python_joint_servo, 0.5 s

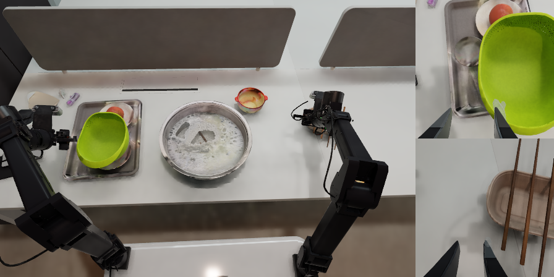R joints -9 110 88 -28 -3 0, 513 -372 129, 62 -5 -78, -11 -99 -2, 26. L joints 42 88 88 -62 23 37, 316 499 227, 57 0 -82, 1 -100 0, 43. Camera -97 24 915, 54 1 -84, 4 -100 2
right.servo_j([-0.154, 1.924, 1.543, -0.487, -0.055, -0.007])
right.gripper.move(0.026)
left.servo_j([0.734, 1.529, 1.531, -1.075, 0.402, 0.641])
left.gripper.move(0.043)

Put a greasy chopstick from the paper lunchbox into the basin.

right.servo_j([-0.291, 2.091, 1.782, -0.606, -0.054, -0.008])
left.gripper.move(0.044)
